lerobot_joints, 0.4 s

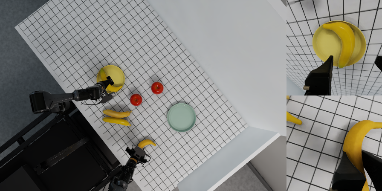R joints 22 73 -12 -18 5 22, 209 -220 27, 46 18 -87, 31 -95 -3, 36. L joints -26 89 -53 21 54 60, 282 229 86, 18 17 -97, -98 13 -16, 99. Camera 403 -13 1368, 2 3 -100, 79 -62 0
{"right_j1.pos": 21.6, "right_j2.pos": 73.0, "right_j3.pos": -12.5, "right_j4.pos": -17.9, "right_j5.pos": 5.3, "right_j6.pos": 21.5, "right_grip.pos": 36, "left_j1.pos": -26.5, "left_j2.pos": 88.5, "left_j3.pos": -52.9, "left_j4.pos": 21.0, "left_j5.pos": 54.0, "left_j6.pos": 59.6, "left_grip.pos": 99}

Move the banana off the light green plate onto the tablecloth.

{"right_j1.pos": 21.8, "right_j2.pos": 73.2, "right_j3.pos": -12.2, "right_j4.pos": -17.8, "right_j5.pos": 5.4, "right_j6.pos": 21.7, "right_grip.pos": 22, "left_j1.pos": -26.5, "left_j2.pos": 88.5, "left_j3.pos": -52.9, "left_j4.pos": 21.0, "left_j5.pos": 54.0, "left_j6.pos": 59.6, "left_grip.pos": 100}
